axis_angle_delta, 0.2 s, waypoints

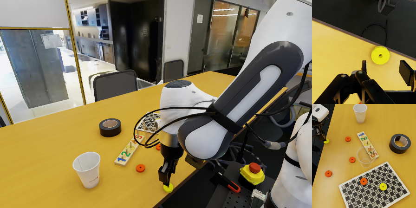R 322 134 60, 0 0 -100, -26 97 -1, 56. Camera 106 463 527, 60 -68 -43, -74 -67 2

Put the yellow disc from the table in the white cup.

position: 0.0 0.2 -2.7; rotation: 0.14 0.99 -0.03 0.4; gripper: 5.6
